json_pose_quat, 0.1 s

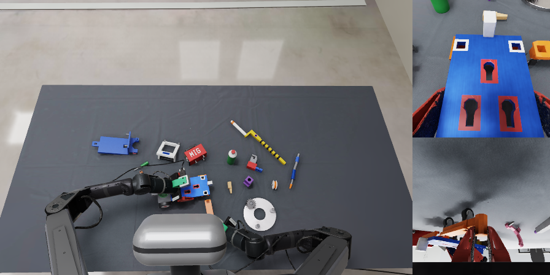R 241 -87 53, 42 55 -72, -81 59 -2, 18. L 405 14 48, 12 -73 -67, -99 -16 1, 86. Camera 65 -30 1208, 45 -3 -89, -3 -100 2
{"right": {"position": [0.241, -0.087, 0.053], "rotation": [0.339, -0.422, 0.825, 0.162], "gripper": 0.018}, "left": {"position": [0.405, 0.014, 0.048], "rotation": [0.265, 0.697, -0.590, 0.308], "gripper": 0.086}}

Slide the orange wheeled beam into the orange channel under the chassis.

{"right": {"position": [0.245, -0.085, 0.054], "rotation": [0.342, -0.421, 0.824, 0.161], "gripper": 0.001}, "left": {"position": [0.404, 0.014, 0.047], "rotation": [0.274, 0.694, -0.587, 0.314], "gripper": 0.045}}
